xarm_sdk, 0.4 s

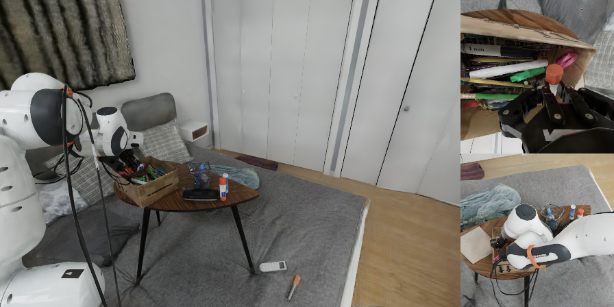R 596 358 93, 37 23 -90, 10 95 28, 21. Camera -95 -448 597, 83 37 -41, 40 -92 -1
arm.set_servo_cartesian([595.9, 357.9, 93.3, 162.7, 19.3, 167.9])
arm.set_gripper_position(202)

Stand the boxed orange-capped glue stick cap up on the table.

arm.set_servo_cartesian([601.2, 283.5, 187.3, 158.2, 7.7, 156.5])
arm.set_gripper_position(2)
